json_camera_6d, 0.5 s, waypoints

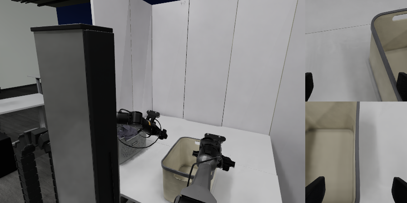R 267 268 786, 33 51 80, 88 15 -46, 79. L 29 177 1001, 49 43 76, 77 21 -61, 98. Camera 758, 0 -96 -29
{"right": {"position": [0.267, 0.268, 0.786], "rotation": [0.354, -0.848, 0.395, 0.876, 0.153, -0.457], "gripper": 0.079}, "left": {"position": [0.029, 0.177, 1.001], "rotation": [0.419, -0.880, 0.225, 0.767, 0.210, -0.607], "gripper": 0.098}}

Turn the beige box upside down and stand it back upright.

{"right": {"position": [0.264, 0.264, 0.780], "rotation": [0.332, -0.871, 0.362, 0.876, 0.143, -0.460], "gripper": 0.079}, "left": {"position": [0.029, 0.177, 1.001], "rotation": [0.420, -0.879, 0.225, 0.767, 0.212, -0.606], "gripper": 0.099}}
